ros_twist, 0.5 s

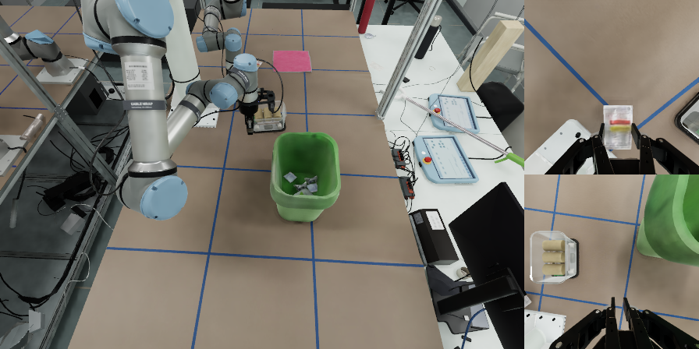R 327 -343 205, 0 0 -100, 14 -99 0, 20. L 201 53 46, -7 -7 -99, 73 -68 0, 54. Camera 425 -1125 1021, -4 57 -82, 100 5 -1

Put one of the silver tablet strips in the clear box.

right_twist: {linear: {x: 0.000, y: 0.000, z: 0.000}, angular: {x: 0.00, y: 0.00, z: 0.00}}
right_gripper: {position: 0.020}
left_twist: {linear: {x: 0.237, y: -0.079, z: 0.222}, angular: {x: 0.01, y: -0.02, z: 0.45}}
left_gripper: {position: 0.054}
